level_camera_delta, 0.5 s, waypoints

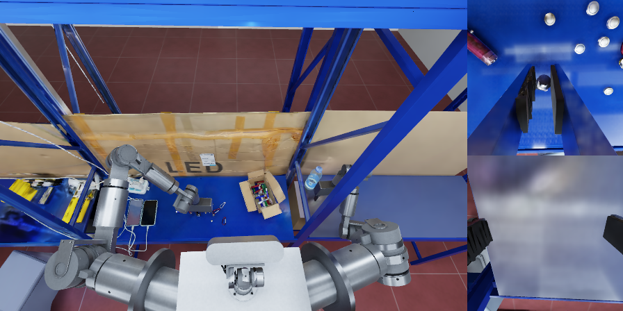R 535 1224 561, -1 100 -2, 100 1 7, 96. L -177 1265 482, 0 100 0, 100 0 -3, 12. Camera 1299, 1 82 57, 100 -1 0

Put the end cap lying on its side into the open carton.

L681470541523557473499
